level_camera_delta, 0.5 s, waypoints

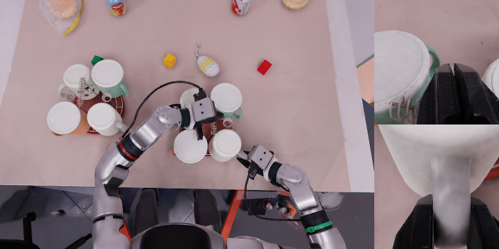R 186 768 103, -64 64 43, 56 1 83, 18. L 111 681 207, 90 39 17, 18 1 -98, 3. Camera 853, 2 97 26, 100 -2 0

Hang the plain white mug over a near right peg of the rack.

R497509500500499499482 L496508502498498503501
